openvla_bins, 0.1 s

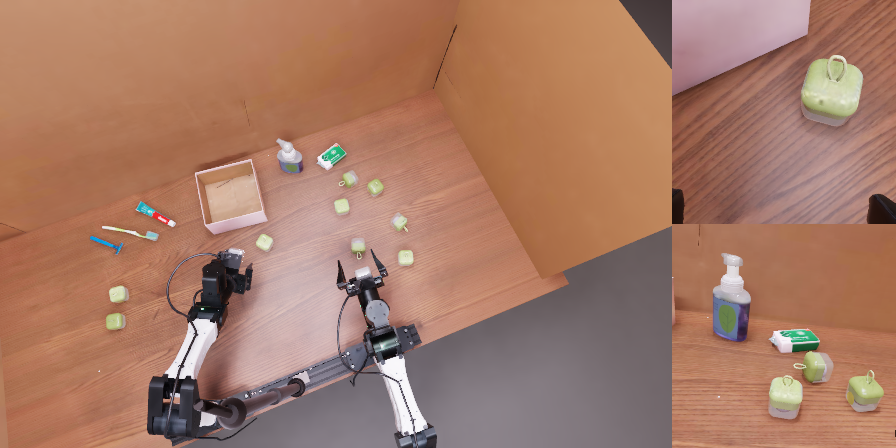R 57 100 1261, -29 -89 35, 94 -34 -8, 91. L -290 119 1333, 14 -47 87, 97 24 -3, 72. Camera 1429, 0 -30 -95

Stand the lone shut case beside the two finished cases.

128 128 128 128 128 128 255 132 123 131 124 129 132 202
